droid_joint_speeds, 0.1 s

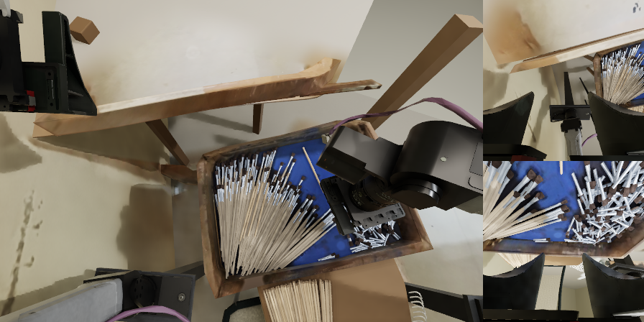R joints 62 129 117 -79 -1 42, 167 -31 97, -3 -2 -100, 34 -94 1, 60. L joints 12 85 111 -88 6 11, 274 444 319, 48 -1 -88, -1 -100 0, 87. Camera 111 176 577, 34 5 -94, 6 -100 -3

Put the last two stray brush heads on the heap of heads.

[0.21, 0.07, -0.30, 0.28, -0.04, 0.29, 0.30, 0.00, 0.00, 0.00, 0.00, 0.00, 0.00, 0.00]
